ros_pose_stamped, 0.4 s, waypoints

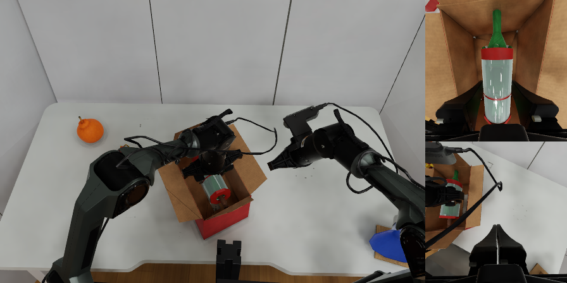R 316 -170 211, 41 21 -88, 46 -89 0, 0. L 327 26 112, 15 8 -99, 41 -91 -1, 56. Camera -235 9 980, 62 1 -79, 2 -100 0
right_pose: {position: {x: 0.3156, y: -0.1698, z: 0.2115}, orientation: {x: -0.943, y: -0.231, z: -0.233, w: 0.056}}
right_gripper: {position: 0.0000}
left_pose: {position: {x: 0.3269, y: 0.0263, z: 0.1123}, orientation: {x: -0.974, y: -0.209, z: -0.081, w: 0.023}}
left_gripper: {position: 0.0557}

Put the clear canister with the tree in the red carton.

right_pose: {position: {x: 0.3160, y: -0.1697, z: 0.2116}, orientation: {x: -0.944, y: -0.227, z: -0.233, w: 0.056}}
left_pose: {position: {x: 0.3254, y: 0.0245, z: 0.0894}, orientation: {x: -0.974, y: -0.211, z: -0.085, w: 0.016}}
left_gripper: {position: 0.0144}
